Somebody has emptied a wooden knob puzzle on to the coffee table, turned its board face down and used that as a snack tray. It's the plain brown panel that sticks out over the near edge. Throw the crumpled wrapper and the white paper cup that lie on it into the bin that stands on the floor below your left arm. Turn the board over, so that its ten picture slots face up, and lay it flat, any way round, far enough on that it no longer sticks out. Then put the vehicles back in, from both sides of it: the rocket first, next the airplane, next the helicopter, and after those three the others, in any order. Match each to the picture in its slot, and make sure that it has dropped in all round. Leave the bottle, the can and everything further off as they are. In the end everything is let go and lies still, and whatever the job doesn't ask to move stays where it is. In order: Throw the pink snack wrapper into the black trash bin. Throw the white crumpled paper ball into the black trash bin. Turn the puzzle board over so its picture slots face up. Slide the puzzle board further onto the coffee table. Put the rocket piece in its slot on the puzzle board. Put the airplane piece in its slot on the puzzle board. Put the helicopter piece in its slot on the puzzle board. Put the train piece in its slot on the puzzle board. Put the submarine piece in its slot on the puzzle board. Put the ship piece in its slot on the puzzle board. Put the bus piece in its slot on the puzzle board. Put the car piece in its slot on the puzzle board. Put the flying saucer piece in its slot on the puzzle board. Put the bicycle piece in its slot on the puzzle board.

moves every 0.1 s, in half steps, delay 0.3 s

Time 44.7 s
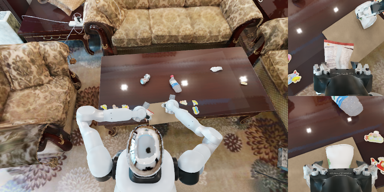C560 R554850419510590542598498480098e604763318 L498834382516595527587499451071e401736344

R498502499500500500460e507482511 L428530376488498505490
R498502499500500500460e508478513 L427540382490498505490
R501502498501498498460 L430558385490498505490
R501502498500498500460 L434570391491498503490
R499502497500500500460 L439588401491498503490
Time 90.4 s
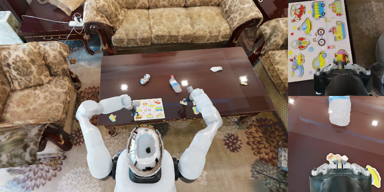C560 R592855435488594531592499539011e599730341 L483854399530595498499499400011e408727351

R487472494500498500490 L501502498500500500514
R466458481500492500490 L500500500500500500511
R449452469500488500490
R415468452499482502490 L497482501500498500507
R397486442499478502490 L494466500500498500507
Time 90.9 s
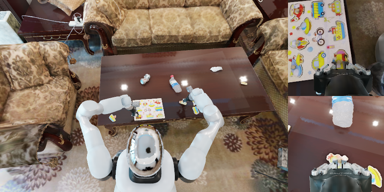C560 R587849433488594530591498542011e602725340 L483855398530595498499498400023e407726350

R385498434499476502490e505466497 L465452499501494498505
R387500434499476502490e497470503 L437448494501488498500
R389500435500474500490 L396468490500480500500
R386500436500474500490 L379490484498478499500
R384502436499476502490 L363502481498476499500
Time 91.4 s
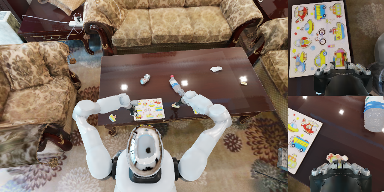C560 R565847420482594528582499557011e605717338 L476846398530595500503499400029e400722346

R386502436499476502490 L366500486500476500500
R405510449499480502490 L368500487500476500500
R422514460500484500490e467496525 L368502487500476500500
R455518477500492500490e470494522 L382504489500478500500e447508435
R476518484500494500490 L397506492500480500500e460512443
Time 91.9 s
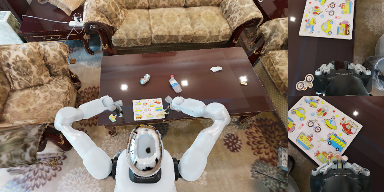C560 R539848405477594523569499572011e602715341 L444845395530595506524498403029e381718331

R497510497 L430508496500486500500
R500504500 L450510499500490500500
Re489488507 L478506497
Re489488507 L488502498
R503498503
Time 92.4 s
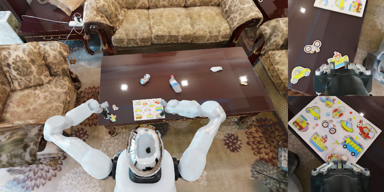C560 R532852401476594522566499575011e597715344 L421847393528595510538498407029e372718320

hold
hold
hold
R501506496 L512520508
R502510492498500499490 L525540514
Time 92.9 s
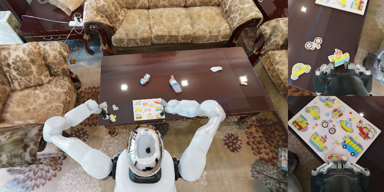C560 R532851401476594523566499575011e596714345 L420847393528595510538498408029e373720320

R502512492 L528540511
R501512496 L517530512
R499510496e482490511 L506516508
R499506497e479486512 L503506503
R499502502
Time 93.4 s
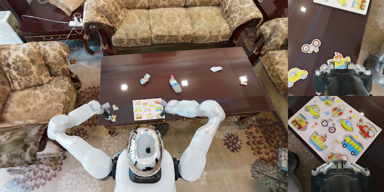C560 R533853401476595522566499575011e595714345 L425855395528595510538498408029e375722324

R501504504
R499504504 L502500501500500500470
R499504502 L500500500500500500470
R498504499 L500500500500500500481
Re490494505 L500500500500500500490
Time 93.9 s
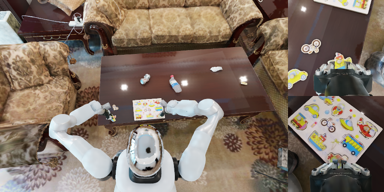C560 R533854401476595522566499575011e593713347 L425855396528595510538498408015e376723325

Re490494505 L500500500500500500490
L500500500500500500490
hold
R500500500502500501514 L508486501
R500500500502500501514 L515474500500496500490
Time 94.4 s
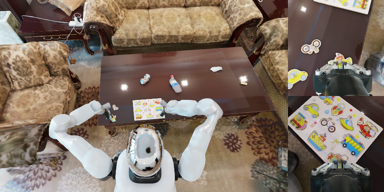C560 R532854401476595522566499575011e592713347 L425855396528595510538498408011e376723325

R501500498500500500511 L545458504500488500490
L566454502500480500490
R504484501500500500507 L608466503501474498490
R508470501500500500507 L625486502501468498490
R537454503500500500505 L640498497499468497490
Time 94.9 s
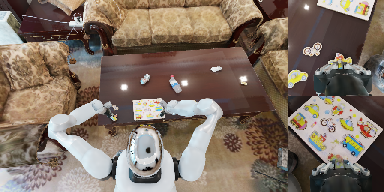C560 R532854401476595522566499575024e594711346 L434848398526596514550499414011e377724326

R561448505 L637498498499468497490
R603464512503500499500 L636498502501468498490
R624484513 L636498502501468498490
R639500511500500500500 L635500499499466497490e580538559
R637500517 L633498503501466498490e592530561
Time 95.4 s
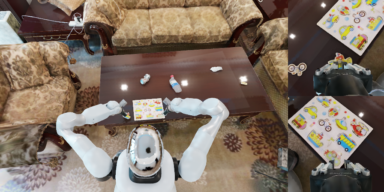C560 R543844402475594522564499577029e599706342 L463847399521595521574499433011e386731333

R641500520501500498500 L628500506500468500490
R641500518e541520463 L628504506500466500490
R641500518503500499500e541526465 L604512508500472500490
R637502517502500501500 L582520505500478500490
R637502517 L542522507500484500490
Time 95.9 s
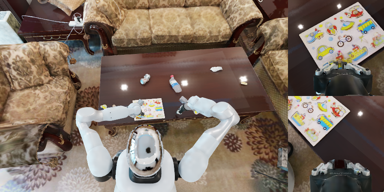C560 R577844405475595520562499578029e609705335 L497848400513595527592499460011e406741346

R642504516501500496500 L528518503500492500490
R628508514e509548490 L506510506e515496507
R612512511501500498500e506554494 L504502501e506488506
R574512511
R556512509
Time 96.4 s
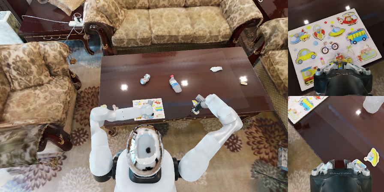C560 R610845408475595520560499580029e613712331 L509852401510595528596498471011e421748350

R521506507
R507502504
hold
hold
hold
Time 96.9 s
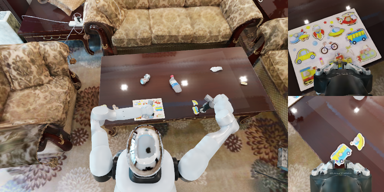C560 R621847409474594521561499579029e612722331 L509852401510595528596499471011e422747351

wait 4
R490520511 L498506493
R483540522 L496512486498500499490
R480542517 L495514488
R490534511 L495512496
R498518506 L498508499
R500508500 L498506499
L499504502
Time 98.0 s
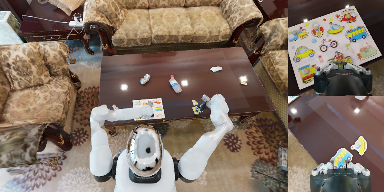C560 R618854413474594521561499579029e609727334 L509853400510596528596498471011e422747350

L499506502
R502500501501498498471 L499506502
R502500501501498498471 L499506502
R500500500500500500481
R501500498500500500490
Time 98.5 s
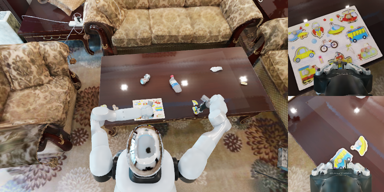C560 R618855413475594521560499580019e607729335 L509854400510596528596498472011e422748350

R501500498500500500490
R503500499500500500490
hold
hold
hold
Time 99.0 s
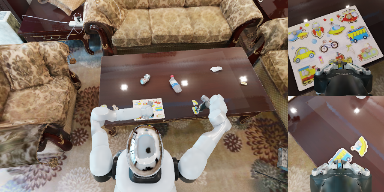C560 R617855413474594521560499580011e608728334 L509854400510596528596498471011e422748350

R492488499500504500490 L501502498500500500514
R483472501500510500490 L501502498502500501514
R451458503500524500490 L500500500502500501511
R423452505499538502490
R377466503498550506490 L495484503500500500507
R356484504501562504490 L491468503500500500507
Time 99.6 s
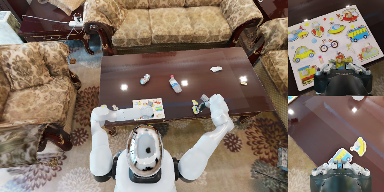C560 R614849414480595525571497570011e611722332 L509855400510595528596498471023e421747350

R341496499501562504490e513512485 L463454511501502498505
R342498495498562506490e497530503 L441446513501506498500
R344500496498564506490 L403464519502508501500
R345504499499562504490 L388482521502510501500
R342504502499562504490 L370500519499510502500
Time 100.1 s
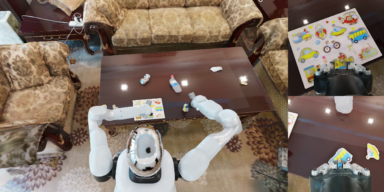C560 R586846416495594533598497522011e613717330 L502847401511596527595498469029e414743349

R348504502499562504490 L371500522500510500500
R348502504501562503490e409574555 L371500522500510500500e430450463
R353504505499564502490e396588549 L371500524500510500500e438446465
R372516501498554506490 L368500525501510503500
R398524503501542504490 L364504524501508503500
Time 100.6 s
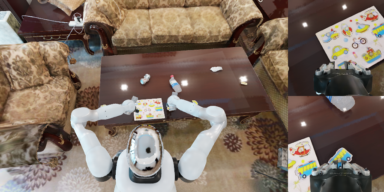C560 R548847417518594529589497455011e597730341 L469845407515595526590497457030e393732339

R444524503500526500490e439556508 L366502524501508503500
R464520501500514500490e461550498 L366500526499508502500e469460473
R482514498499508502490 L366500524500508500500e477460480
R490504499 L363502527501508503500
R495498503 L360506522501508503500
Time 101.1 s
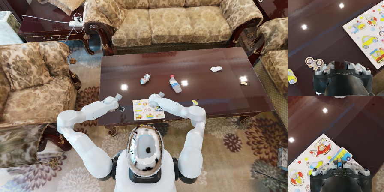C560 R531851418524594524574498432011e581743347 L441845412518595524586497449030e382724332

R497498501 L365502528501510503500
R496498501e500514494 L376506525501508503500
R496498501e500516494 L392508522501506503500
R495502496 L422510515
L446508512501502503500
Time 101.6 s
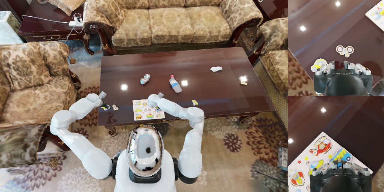C560 R530851419524594524573499432011e579746347 L410846418520595523580497441030e379719329

L477504507
L491502501
hold
hold
hold
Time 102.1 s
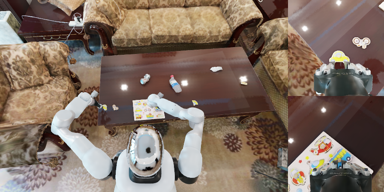C560 R530851418524594524573499432011e579747346 L398847420520595523579498439030e380720330

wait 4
R498506493497500501490 L509520511
R495514488 L517540524
R499514491 L519538525
R499512497 L510526522
R499506502 L500512513
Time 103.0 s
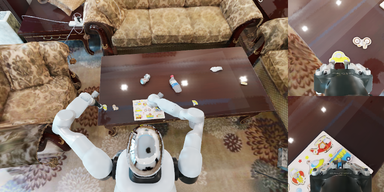C560 R529853417523595523573498432011e579748346 L401853422520595522579498438030e382723332

R499504502 L501504504
R497504501
R497506501
R497506503 L501500503500500500470
R497506503 L502500501500500500470
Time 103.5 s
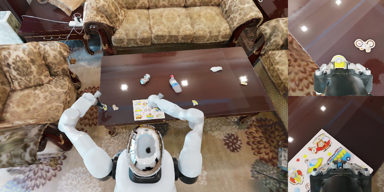C560 R529854417523595523573498432011e579748346 L401855424519595523579498439030e385726335

R497506501 L502500501500500500481
R498506499 L500500500500500500490
R498506499 L500500500500500500490
R498504499 L500500500500500500490
R498504499
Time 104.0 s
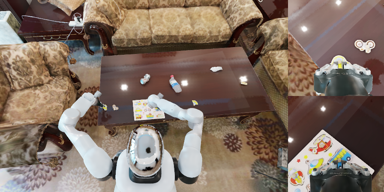C560 R529854418523595523573499432011e578749346 L402855424520595523579498439011e386726335

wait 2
R499502497500500500514 L507488498500498500490
R499502497500500500514 L513474498500496500490
R500502500500500500511 L541458496501490498490
R500500500 L565454494501484498490
R504484499501498498507 L605470487499480497490
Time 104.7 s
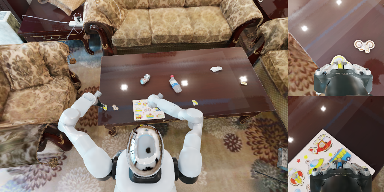C560 R529855418523595523573499432021e578748346 L403852424518595523581499441011e384725334

R508468501501498498507 L628486482499476497490
R537450510502490501505 L638498477499476497490
R563442514504482501500 L637502479499476497490e529506528
R605460519504474499500e594472461 L636500483501474498490e540506538
R622480520505464497500e599480448 L631500483500474500490
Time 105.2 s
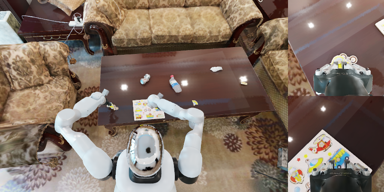C560 R533849417522595524577498436029e586745343 L428847422512595527593499462011e385724335

R636496514503464497500 L631502479499474497490
R634496514503466499500 L629502483501474498490
R637496517503466499500 L627502484500474500490
R641494518505464497500e567476442 L629502483498474499490
R644496517505466497500e557478447 L607510488501478498490
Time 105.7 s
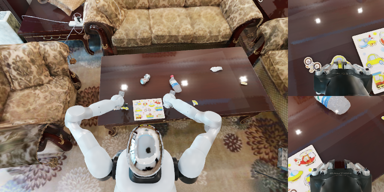C560 R560845421514594532592499462029e604739334 L457847419506595530599499486011e396729342

R642498514503468499500 L580520494501484498490e558546516
R644498517503466499500 L541522496499488502490e537538508
R648496518503466497500 L527516500500492500490
R634502514503472497500 L510508503
R616504512503478499500 L500504500
